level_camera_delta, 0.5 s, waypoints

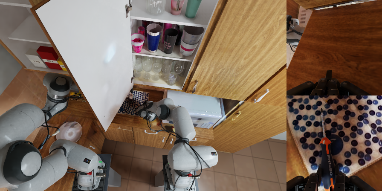R 42 1541 726, -30 93 22, 58 0 81, 28. L -199 821 534, 88 47 9, 47 -88 6, 0. Camera 1557, 2 85 53, 100 -2 0

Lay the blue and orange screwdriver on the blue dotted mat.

R500500500500500500522 L500500500500500500501
